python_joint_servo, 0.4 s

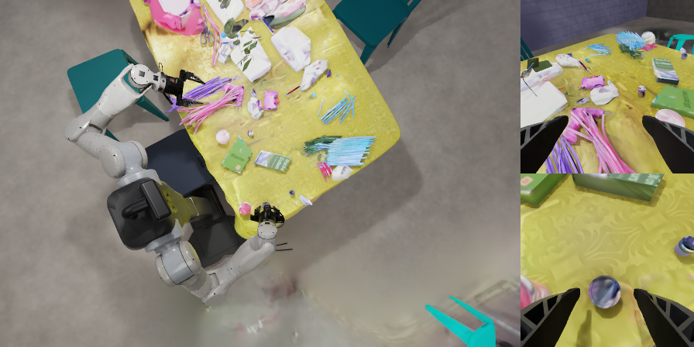R joints -95 -56 92 -116 -28 45 82, 352 -196 51, 26 43 -87, 86 -50 0, 61. L joints 137 -43 -145 -115 -34 25 -56, 346 382 207, 71 -47 -52, -60 -80 -9, 82. Camera 324 -162 1429, 6 9 -99, 87 -49 1
right.servo_j([-1.657, -0.983, 1.598, -2.031, -0.497, 0.785, 1.428])
right.gripper.move(0.061)
left.servo_j([2.394, -0.756, -2.530, -2.012, -0.598, 0.436, -0.969])
left.gripper.move(0.082)

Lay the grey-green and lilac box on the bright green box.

right.gripper.move(0.062)
left.servo_j([2.451, -0.365, -2.447, -1.936, -0.892, 0.396, -0.770])
